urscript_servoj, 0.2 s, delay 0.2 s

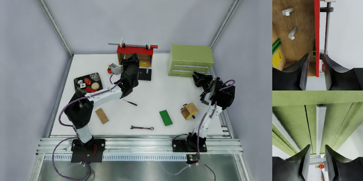R joints -28 129 51 71 -37 87, 487 -417 75, 98 16 -8, -9 0 -100, 31. L joints -46 102 72 25 -55 -93, 446 27 302, 99 17 -3, 3 0 100, 29. Camera -174 2 951, 51 1 -86, 1 -100 -1
servoj([-0.4946, 2.2586, 0.8896, 1.2423, -0.6483, 1.5133]) # right
rq_move(167) # right
servoj([-0.7997, 1.7726, 1.2523, 0.4411, -0.9591, -1.6256]) # left
rq_move(174) # left

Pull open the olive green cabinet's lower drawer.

servoj([-0.4651, 2.3003, 0.9772, 1.1821, -0.6217, 1.5258]) # right
rq_move(165) # right
rq_move(175) # left
